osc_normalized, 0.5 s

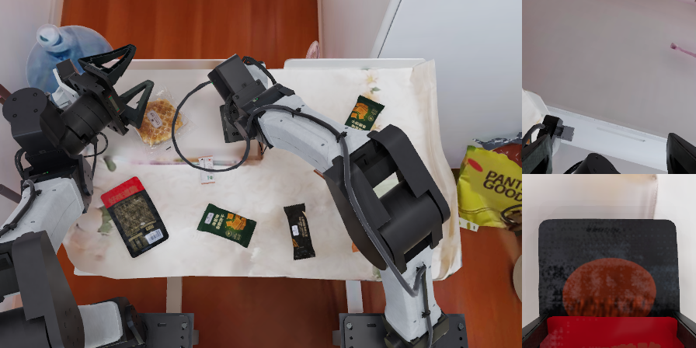R 393 25 20, 41 7 -91, 16 -99 0, 70. L 396 203 197, 81 -58 -12, 24 14 96, 74. Camera 1 1 864, 32 1 -95, 0 -100 -1

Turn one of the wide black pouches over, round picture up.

[0.002, 0.000, 0.003, 0.000, 0.000, 0.000, -0.38, 0.000, 0.000, 0.000, 0.000, 0.000, 0.000, -0.52]
